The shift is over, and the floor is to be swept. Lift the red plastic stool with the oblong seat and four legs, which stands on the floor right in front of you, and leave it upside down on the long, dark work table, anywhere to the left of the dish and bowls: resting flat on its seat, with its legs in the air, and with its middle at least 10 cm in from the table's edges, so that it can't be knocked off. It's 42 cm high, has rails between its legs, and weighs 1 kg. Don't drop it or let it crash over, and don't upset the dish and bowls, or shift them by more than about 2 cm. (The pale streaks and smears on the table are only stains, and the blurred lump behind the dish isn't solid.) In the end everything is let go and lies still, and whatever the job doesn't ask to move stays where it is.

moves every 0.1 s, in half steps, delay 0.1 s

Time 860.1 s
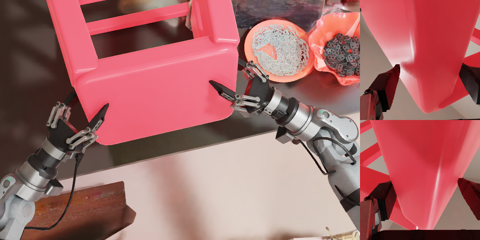C571 R512715349416463540465482408072e616728240 L455713338562465570431517570066e391717196

R503560444506494494490 L514560453500506510490
R500542462504496496490 L509544468500504506490
R500546466504496498490 L509550470498502506490e521516477
R500560462506496498490 L512564466498502508490e529524473
R500568458506496496490 L510570464498504508490
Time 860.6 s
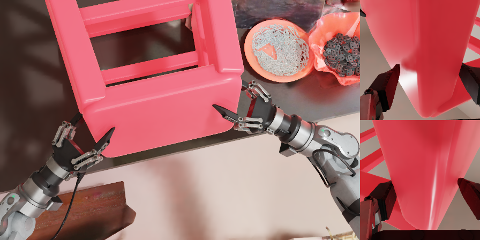C571 R515726340414463535467490406072e617728236 L458723329568469567432510573066e394719191

R497552470 L505554476
R497546476500496498490 L505550482498500504490e527520483
R497544478500496498490e477522483 L507548482498500504490e533526481
R495542478500498498490e473526481 L505546484
R495534482 L503538488496500502490
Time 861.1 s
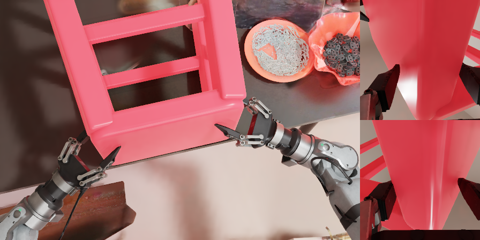C571 R516736334412464531468496405072e615731233 L460734323571472565434505575067e400723186

R495528484500498500490 L502532490
R495526486 L504530490496500502490e531520485
R495524488e477520487 L504528492e537526484
R495522488e473522483 L502524494
R495520488498498502490 L502524492496500500490
